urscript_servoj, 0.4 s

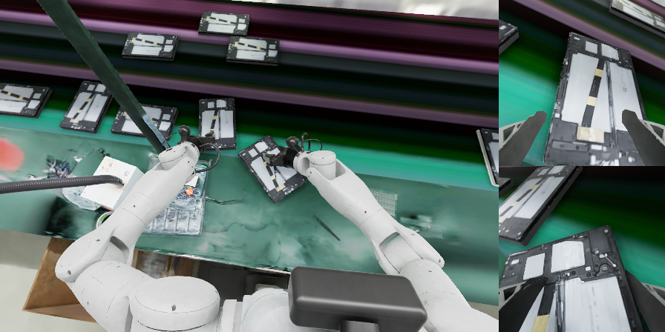R joints -58 -71 36 -70 54 31 1, 528 57 28, 49 59 -64, 54 -78 -31, 82. L joints 73 -36 -51 -87 -91 13 25, 546 329 69, 76 -4 -65, 22 -92 32, 82. Camera 88 104 900, 39 3 -92, 10 -99 0
servoj([-1.0123, -1.2385, 0.6226, -1.2229, 0.9386, 0.5332, 0.0097]) # right
rq_move(0) # right
servoj([1.2695, -0.6202, -0.8872, -1.5183, -1.5960, 0.2216, 0.4292]) # left
rq_move(0) # left

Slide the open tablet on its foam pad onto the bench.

servoj([-0.9883, -1.2186, 0.5160, -1.2771, 0.8818, 0.5547, 0.1471]) # right
